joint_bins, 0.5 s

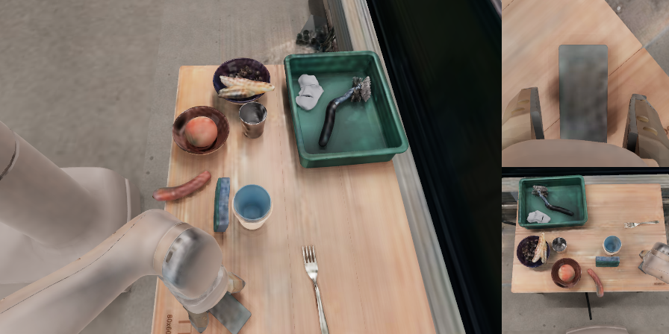R joints -34 44 57 107 -65 57 -79, 444 -278 28, 20 -19 -96, -69 -72 0, 105. Camera 502 -329 754, 4 45 -89, 100 -7 0

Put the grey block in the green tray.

128 128 128 128 127 128 128 49
